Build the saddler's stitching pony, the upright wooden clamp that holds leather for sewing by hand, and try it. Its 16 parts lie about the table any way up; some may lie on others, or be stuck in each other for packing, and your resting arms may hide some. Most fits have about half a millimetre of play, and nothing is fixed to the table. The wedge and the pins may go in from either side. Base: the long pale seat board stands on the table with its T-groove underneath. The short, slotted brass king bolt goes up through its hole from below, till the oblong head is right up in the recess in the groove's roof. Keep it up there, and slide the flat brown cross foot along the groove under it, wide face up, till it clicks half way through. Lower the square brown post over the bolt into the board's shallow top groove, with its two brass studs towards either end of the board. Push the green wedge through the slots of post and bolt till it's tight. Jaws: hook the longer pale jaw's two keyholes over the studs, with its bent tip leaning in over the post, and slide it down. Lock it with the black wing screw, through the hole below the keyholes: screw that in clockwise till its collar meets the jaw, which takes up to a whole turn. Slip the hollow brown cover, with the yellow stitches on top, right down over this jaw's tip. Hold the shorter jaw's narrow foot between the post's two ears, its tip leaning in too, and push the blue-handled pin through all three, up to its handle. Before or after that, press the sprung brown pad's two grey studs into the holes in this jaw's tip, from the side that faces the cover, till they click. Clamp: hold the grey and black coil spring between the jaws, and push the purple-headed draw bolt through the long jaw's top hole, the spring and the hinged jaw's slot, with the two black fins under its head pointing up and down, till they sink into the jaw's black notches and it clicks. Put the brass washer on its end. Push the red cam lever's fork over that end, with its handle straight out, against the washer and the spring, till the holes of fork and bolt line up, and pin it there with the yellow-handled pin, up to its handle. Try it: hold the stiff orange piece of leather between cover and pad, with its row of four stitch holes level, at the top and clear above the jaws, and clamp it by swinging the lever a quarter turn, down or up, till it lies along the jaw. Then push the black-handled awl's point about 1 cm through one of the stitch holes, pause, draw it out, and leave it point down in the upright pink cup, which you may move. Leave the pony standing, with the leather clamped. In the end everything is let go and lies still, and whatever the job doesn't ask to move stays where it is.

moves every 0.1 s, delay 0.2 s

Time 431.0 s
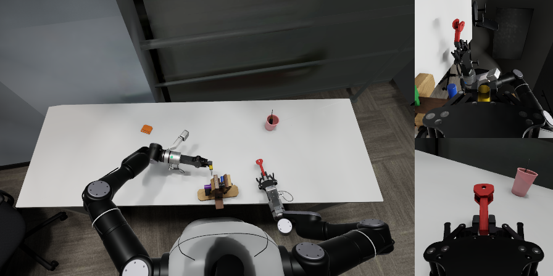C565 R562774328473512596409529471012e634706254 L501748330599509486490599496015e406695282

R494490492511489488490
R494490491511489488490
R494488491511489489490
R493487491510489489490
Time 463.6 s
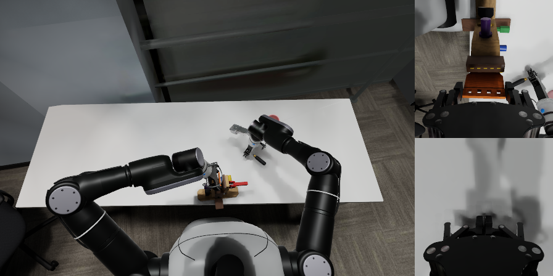C565 R549789360496600503434500425003e590678303 L507724305534594503512499401055e414644273

R500503500 L499506499e507485493
R499504499501500502497 L497505500
R499505500502500503497 L498506500
R501504499 L499505500
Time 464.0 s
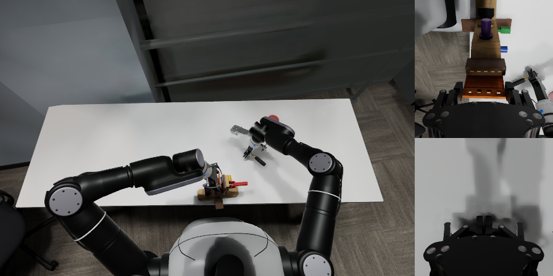C565 R549790360493600505434500425003e591679303 L507727305534594503512499401055e415642272

L499504500e504494497
L499504500e504493496
L498504499
L499504499
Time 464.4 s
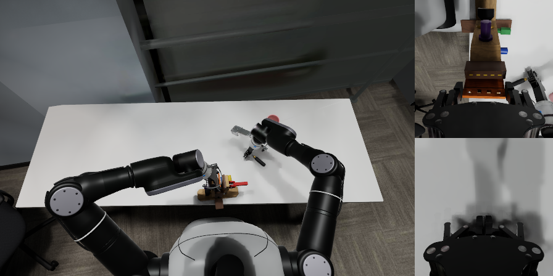C565 R549791360492600506434499425003e592680303 L507728305534594503512499401055e416641272

L499502499
hold
hold
hold
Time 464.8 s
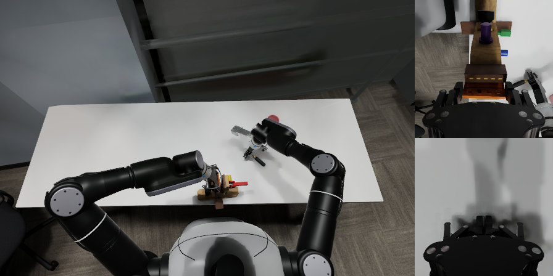C565 R549791360492600506434499425003e593680302 L507729305534594503512499401055e416641272

hold
R500500500500500500514
R500500500500500500510
R500500500500500500508
hold
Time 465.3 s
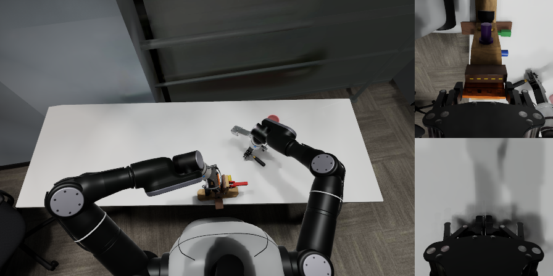C565 R549791360492600506434499425013e593680302 L507729305534594503512499401055e416641272

hold
hold
hold
hold
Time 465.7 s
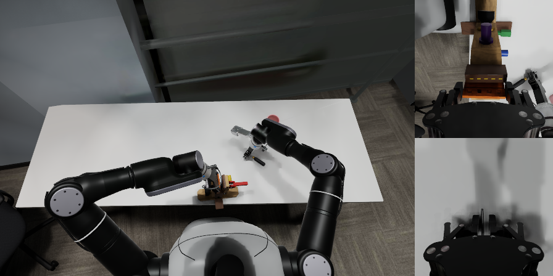C565 R549791360492600506434499425013e593679302 L507729305534594503512499401055e416641272

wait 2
R500482499
R500464498
R497452495500497504500
R495450490500493507500
R495451486500490510487
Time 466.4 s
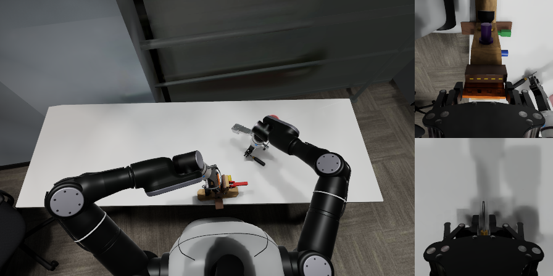C565 R548777357488599505437496423013e598672299 L507729305534594503512499401055e416641272

R494453483501488512487
R495455478501488513494
R494456474501487514500e535490471
R493460471502487514500e535497469
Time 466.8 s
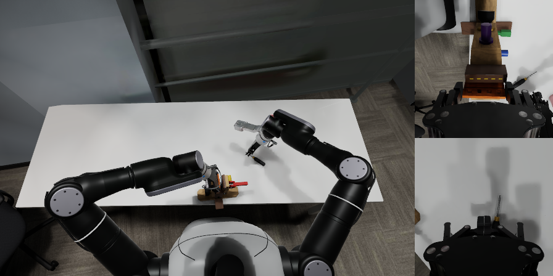C565 R546761351473596502450488414000e608664292 L507729305534594503512499401055e416641272

R489462469503488515500
R489468466503488514500
R489472465504488514500
R490478465504489514500
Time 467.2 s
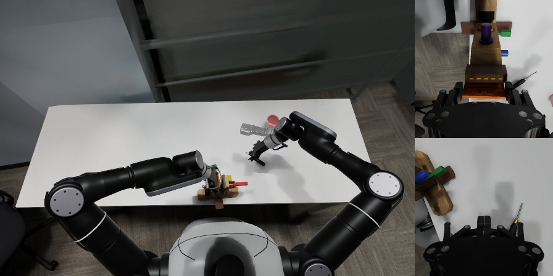C565 R543745337452588498472483406000e622663279 L507729305534594503512499401055e416641272

R490483465504490514500
R494491478502494509500
R495495478503493509500e513515482
R493495473505491512500
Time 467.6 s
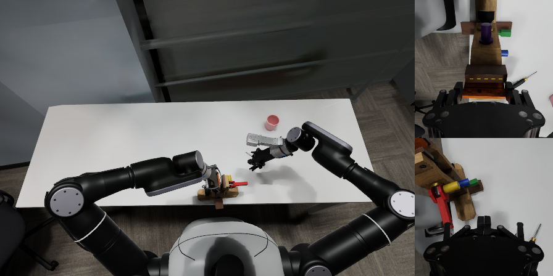C565 R539738326438578496487484402000e630667268 L507729305534594503512499401055e416641272

R491498469505490515500
R492502471506490515500
R495508475506491515500
R496511478505492514500
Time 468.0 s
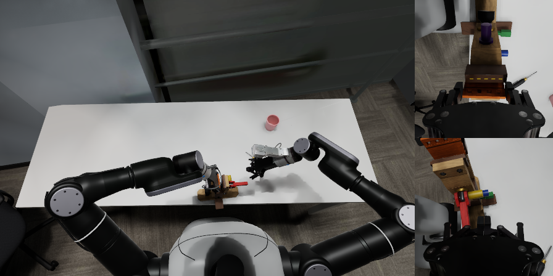C565 R536737316424564493503493400000e635672261 L507729305534594503512499401055e416641272

R498509486502496508500
R499511490500498504500
R499511493501498503500
R500513493501498503500
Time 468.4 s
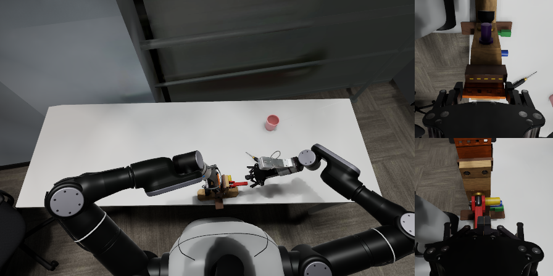C565 R535740311417555491510498401000e637676257 L507729305534594503512499401055e416641272

R500510495
R500510497
R500509499
R501509499
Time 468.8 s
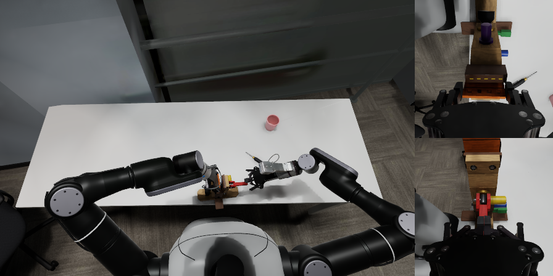C565 R535744309416553490511500401000e637677258 L507729305534594503512499401055e416641272

R501509499e500506501
R500509499e500506501
R500505500
R501503500
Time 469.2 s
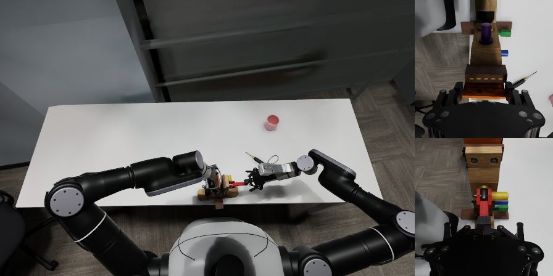C565 R535746309416553490512499401000e637678258 L507729305534594503512499401055e416641272

hold
hold
R500503500
R500506500
R500507500
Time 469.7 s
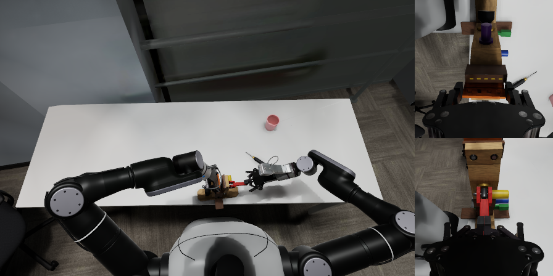C565 R535747309416553490511499401000e636678258 L507729305534594503512499401055e416641272

R500508499
R500508499
R500508499
R500508499
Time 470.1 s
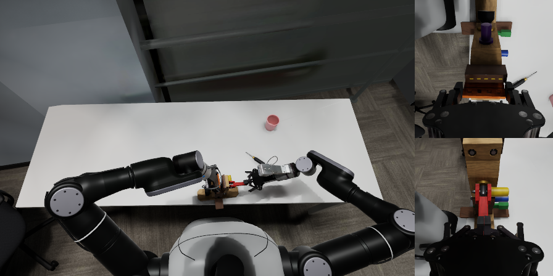C565 R535749309416553490512500401000e636679259 L507729305534594503512499401055e416641272

R499509499
R499509499
R499509499
R499509499
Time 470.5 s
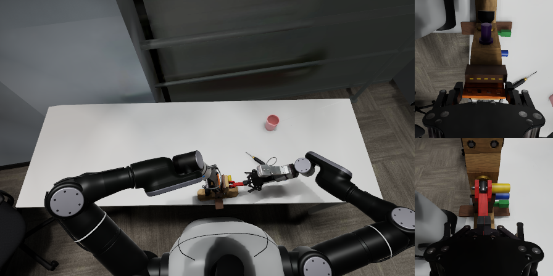C565 R534752309416553490511500401000e636679261 L507729305534594503512499401055e416641272

R499508498
R498508498
R497508499
R497508498
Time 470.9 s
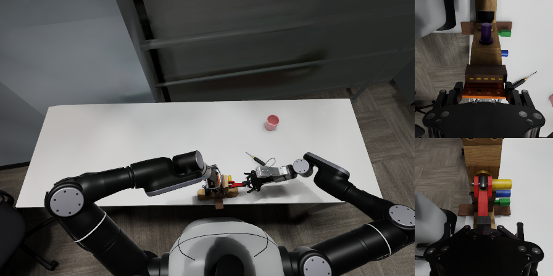C565 R534755309416553490511500401000e635679263 L507729305534594503512499401055e416641272

R497508498
R497508498
R497507498
R497507498
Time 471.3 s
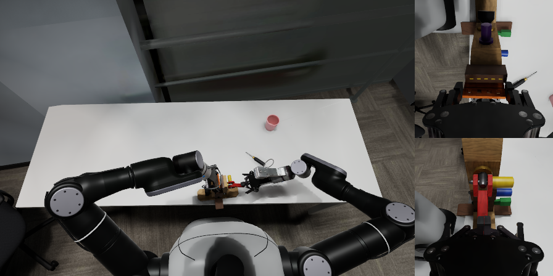C565 R532757309416553490511500401000e634680264 L507729305534594503512499401055e416641272

R496507499
R496507499
R496506498e499505502
R495507498e499506502
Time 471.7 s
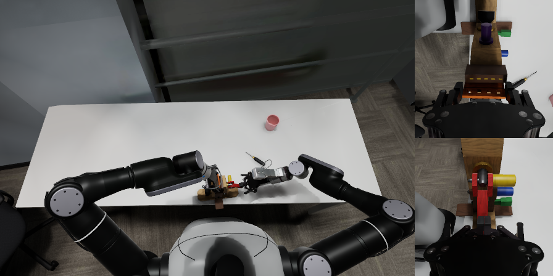C565 R531759309416553490512500401000e633681266 L507729305534594503512499401055e416641272

R495505499
R495505499
R495505499
R496504499
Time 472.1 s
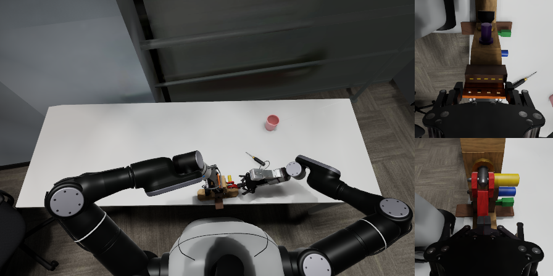C565 R529761308416553490511499401000e633682267 L507729305534594503512499401055e416641272

R496504498
R494505498
R493505498
R493505498
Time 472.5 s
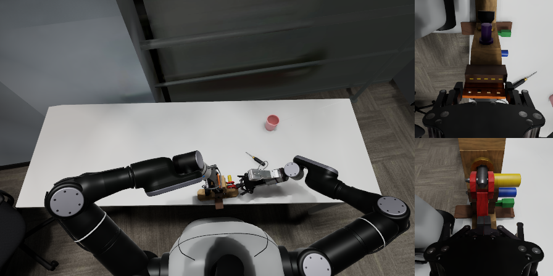C565 R527762308416553490511500401000e632682269 L507729305534594503512499401055e416641272

R496503498
R496503498
R494504498
R495503498
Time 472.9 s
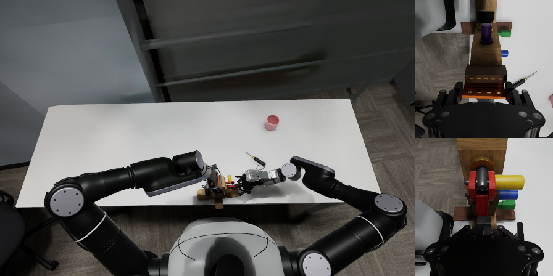C565 R525763308416553490511500401000e631683271 L507729305534594503512499401055e416641272

R495503498
R494503499
R495502498
R498501499
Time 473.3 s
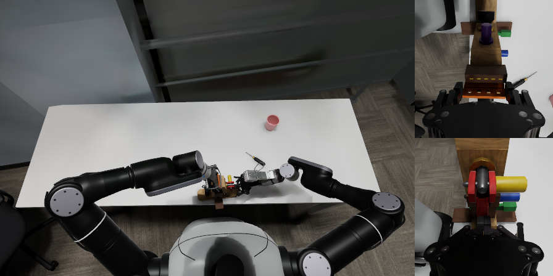C565 R523765308416554490512500401000e630683272 L507729305534594503512499401055e416641272

hold
hold
hold
L501500500500500500514
L501500500500500500511
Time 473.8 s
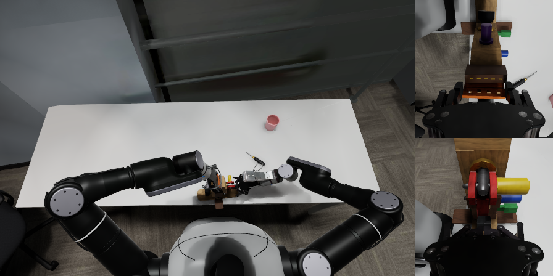C565 R523765308416554490512499401000e630683273 L507729305534594503512499401055e416641272

L500500500500500500510
hold
hold
hold
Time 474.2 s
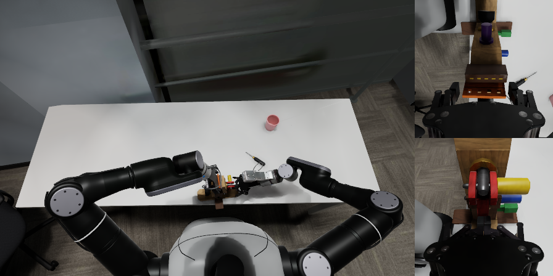C565 R523765307416554490511499401000e631683271 L507729305534594503512499401065e416640271

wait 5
R514497501 L497487500
R529495502 L494473500
R531496505 L495471503
R529502512501506504500 L486483507500497495500
R530507518501510508500 L475493509498495491500
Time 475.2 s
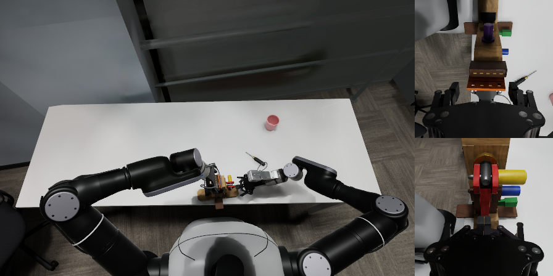C565 R530763308416553490512499401000e632683268 L505722304534594502512498401065e413640268

R527510515500510506500 L476498507498495492500e472512482
R525512515500510505533 L476504507498495493500e475514483
R527512519500511506533 L471508509498494493500
R532516521500512505527 L466511510496492492500
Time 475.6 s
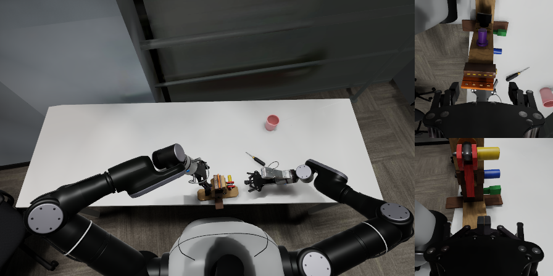C565 R541765316410543503497501400016e635685263 L495721308545589503518495402065e402645260

R521511512500507502508 L480507505497495495500
R520511512499508502500 L480507506498495497500e482524492
R524511518500510503500 L475509508498495496500e479530489
R531516521500512503500 L470511510497493494500
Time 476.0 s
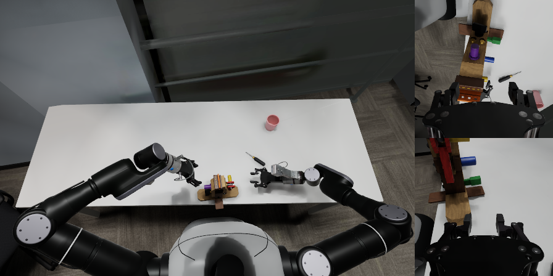C565 R548768322409538513486501401033e635687263 L486724311549587504524491403065e394652255

R521512513500508502500e500509497 L480507507498495496500
R521512512499509501500e501508496 L478508508498494497500
R524511518500512501500 L472510510498493497500e486527486
R529513521500513501500 L466512512497492496500e485531484
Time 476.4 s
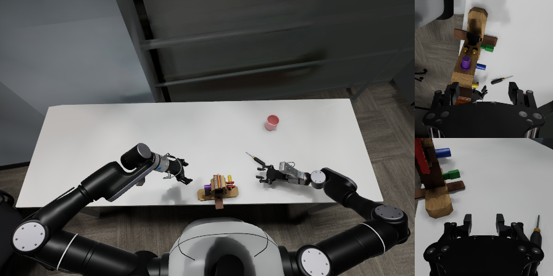C565 R558773330410534528470499405033e635690263 L474728314554584506531486406065e387663249

R525512517500513501500 L467512511497492496500
R522511515500513500500 L466512512497491497500
R520510513500513499500 L467512511497491497500
R515511512500511499500 L467512511497490497500
